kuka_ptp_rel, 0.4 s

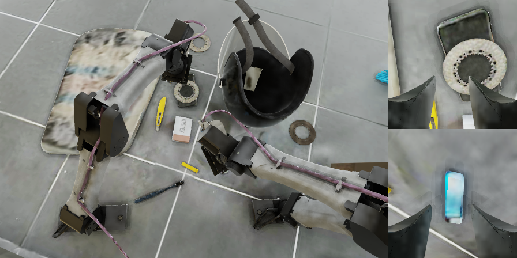R joints 52 88 45 -33 6 26, 163 -107 27, 23 13 -97, 42 -91 -2, 50. L joints -31 143 131 -56 -5 -16, 467 36 61, 37 -11 -92, -24 -97 2, 42. Camera 66 3 728, 30 -3 -95, -3 -100 2

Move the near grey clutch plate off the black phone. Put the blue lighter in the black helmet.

R: PTP_REL {A1 -0.11, A2 1.20, A3 -1.05, A4 2.19, A5 -0.03, A6 -0.10}
R: GRIP(49.5)
L: PTP_REL {A1 0.09, A2 0.65, A3 -0.83, A4 1.42, A5 0.12, A6 0.05}
L: GRIP(42.7)
